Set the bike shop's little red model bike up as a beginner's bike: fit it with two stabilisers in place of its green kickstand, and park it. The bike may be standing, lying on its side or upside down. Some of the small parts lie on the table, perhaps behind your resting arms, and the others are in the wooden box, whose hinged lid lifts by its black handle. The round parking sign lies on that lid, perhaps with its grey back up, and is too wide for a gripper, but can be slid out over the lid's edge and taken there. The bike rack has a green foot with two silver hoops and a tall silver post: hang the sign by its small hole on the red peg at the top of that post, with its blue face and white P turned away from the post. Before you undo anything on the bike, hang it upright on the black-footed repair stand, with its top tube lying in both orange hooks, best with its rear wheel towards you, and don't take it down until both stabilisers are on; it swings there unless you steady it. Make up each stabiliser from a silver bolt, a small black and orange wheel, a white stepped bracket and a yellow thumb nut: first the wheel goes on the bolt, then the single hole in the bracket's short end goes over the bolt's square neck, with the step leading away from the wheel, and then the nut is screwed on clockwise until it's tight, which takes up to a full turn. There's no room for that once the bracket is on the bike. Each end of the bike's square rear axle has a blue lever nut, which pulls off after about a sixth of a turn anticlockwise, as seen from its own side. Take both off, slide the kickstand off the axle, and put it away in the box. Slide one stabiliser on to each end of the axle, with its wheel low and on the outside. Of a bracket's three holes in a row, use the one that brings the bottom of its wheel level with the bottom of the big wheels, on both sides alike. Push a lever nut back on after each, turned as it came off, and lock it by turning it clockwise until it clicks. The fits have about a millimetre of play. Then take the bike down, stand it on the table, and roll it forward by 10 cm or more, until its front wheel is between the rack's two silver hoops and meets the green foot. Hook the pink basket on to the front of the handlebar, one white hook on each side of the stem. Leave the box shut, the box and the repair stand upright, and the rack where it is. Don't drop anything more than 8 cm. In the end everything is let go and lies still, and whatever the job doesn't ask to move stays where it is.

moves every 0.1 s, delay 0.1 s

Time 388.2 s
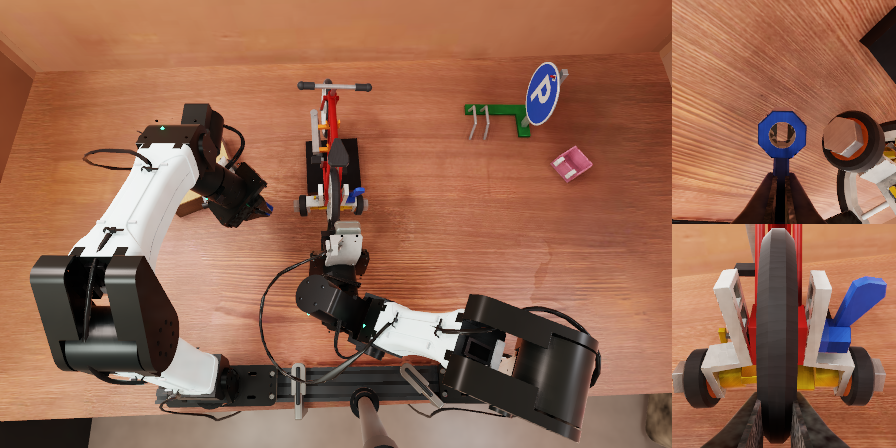C572 R498668310490525596599514506015 L467668314547588496561471574006

L524458518471462462494
L524457518469461462494
L524461514471463465494
L524465510472466467494
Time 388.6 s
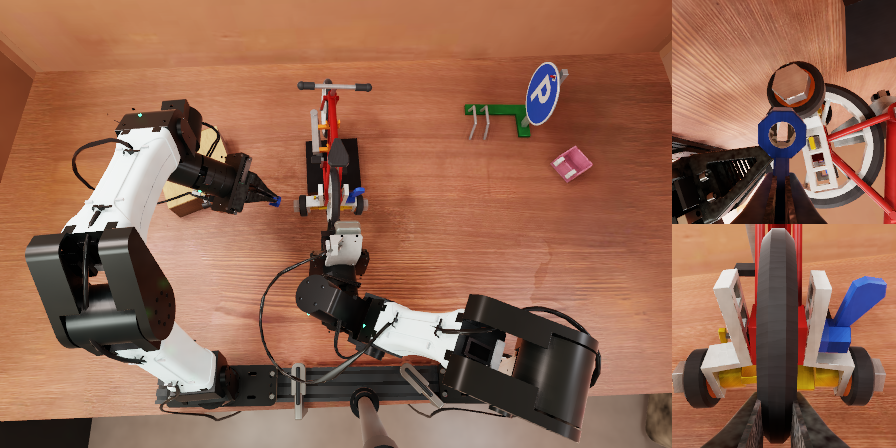C572 R498668310490525596599514506015 L472658318577563499514485598006

L530482503478478476494
L534492497484489484494
L529499498492495490494
L525503497497498493494
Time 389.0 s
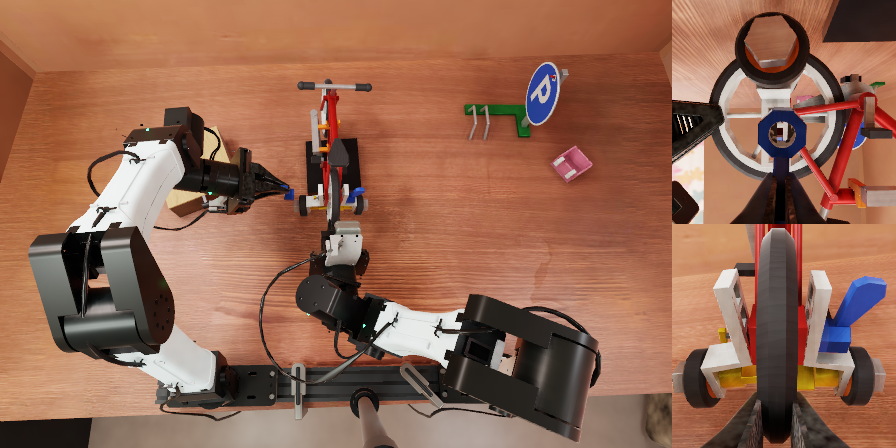C572 R498668310490525596599514506015 L478659321586551506495497600006

L515498496497499494494
L511492494497499495494
L509489495498500496494
L509489495499501496494
